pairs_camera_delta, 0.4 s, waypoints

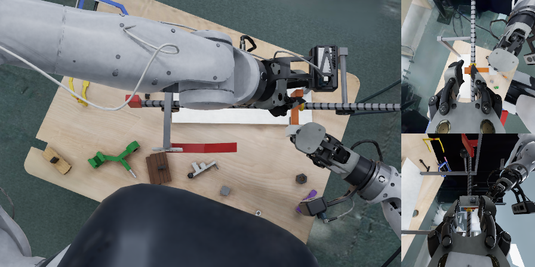R 187 5 756, -86 -51 10, -2 -16 -99, 44. L 180 -73 724, 70 5 71, 1 100 -8, 14. Camera 1092, 0 -16 -99

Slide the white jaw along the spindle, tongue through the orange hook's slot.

R: position x=+0 y=-4 z=+0 rotation rx=+0.1 ry=-0.2 rz=+0.0 grip=-44 | L: rotation rx=+0.1 ry=+0.0 rz=+0.0 grip=-14
